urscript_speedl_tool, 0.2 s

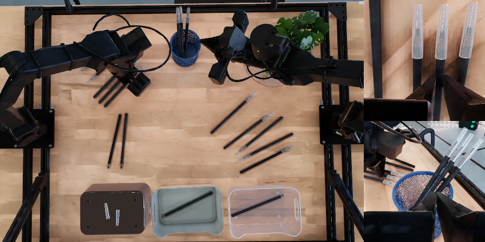R 55 727 244, -85 39 36, 39 0 92, 0. L -180 845 185, 0 100 0, 74 0 -67, 7. Camera 859, -1 100 4, 100 1 0

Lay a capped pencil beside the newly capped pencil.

speedl(in_tool([0.000, 0.000, 0.000, 0.00, 0.00, 0.00]), a=5) # right
rq_move(255) # right
speedl(in_tool([-0.005, 0.003, -0.002, 0.02, 0.02, 0.02]), a=5) # left
rq_move(191) # left
